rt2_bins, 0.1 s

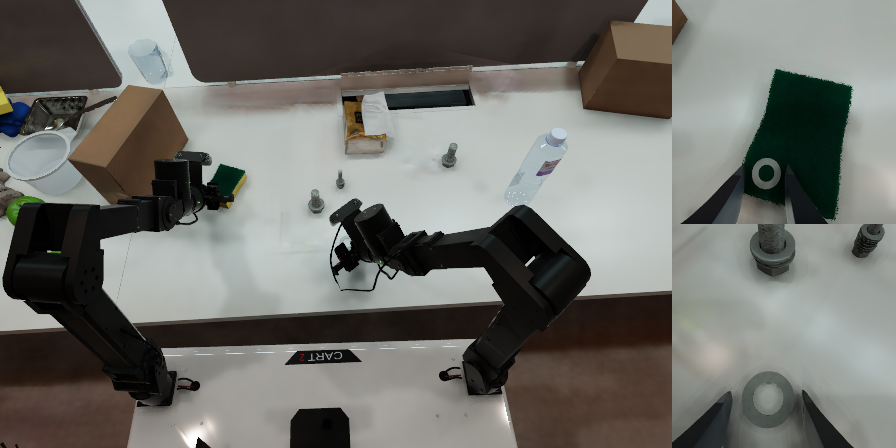R 292 -70 12, 51 40 -76, 61 -79 0, 48. L 427 258 38, 69 -8 -72, -12 -99 0, 27. Camera -130 -44 832, 50 0 -87, -3 -100 -2

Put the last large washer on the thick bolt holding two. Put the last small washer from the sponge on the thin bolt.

0 128 128 128 128 128 128 113 128 128 127 128 128 128 177
